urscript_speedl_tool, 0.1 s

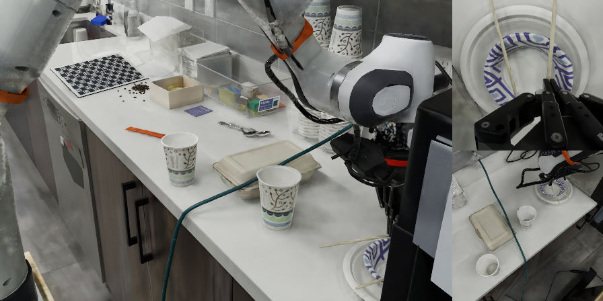R 301 530 758, 6 100 -8, -20 9 98, 4. Camera 620, 0 44 90, 100 0 0

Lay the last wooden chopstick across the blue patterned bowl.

speedl(in_tool([-0.045, -0.021, 0.047, 0.02, -0.02, -0.29]), a=5)
rq_move(255)
